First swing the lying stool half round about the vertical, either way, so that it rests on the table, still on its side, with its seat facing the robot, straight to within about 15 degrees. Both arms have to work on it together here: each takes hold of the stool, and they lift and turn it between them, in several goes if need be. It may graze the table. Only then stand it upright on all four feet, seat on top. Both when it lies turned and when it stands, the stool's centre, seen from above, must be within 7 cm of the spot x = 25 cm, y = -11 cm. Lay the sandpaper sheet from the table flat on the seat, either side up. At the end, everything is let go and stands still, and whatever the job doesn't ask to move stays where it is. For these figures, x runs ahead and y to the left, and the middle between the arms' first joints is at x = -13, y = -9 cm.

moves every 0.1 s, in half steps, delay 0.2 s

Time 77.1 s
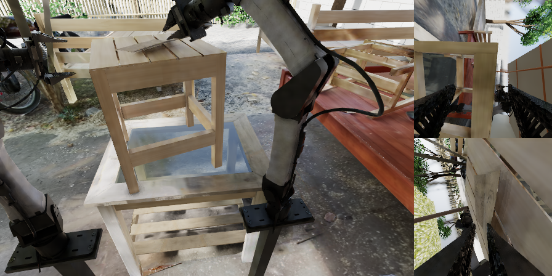C536 R474528411424548544541588475023 L397545418575514565510401510093

hold
R509496495500500500516
R518494490501500502516
R537482478502500506524
R551472469502500508516
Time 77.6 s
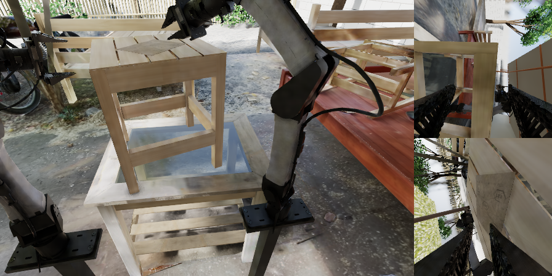C536 R474527411424547544541588476035 L397545418575514565510401510093

R552470471505500509508
R551468469505500509516
R542482472504498505516
R535488479501500504508
R532494482501500502500
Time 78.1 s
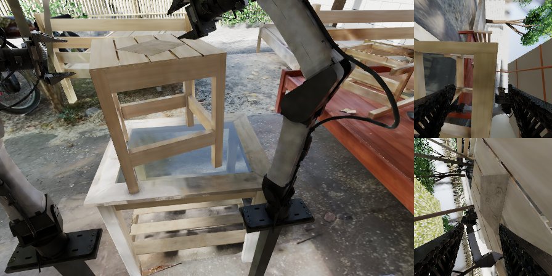C536 R481521407421542546536591478065 L397545418575514565510401510093

R526496483
R527498485501500502516
R524500484500498500516
R526500483500500500509
R526496483503500501500
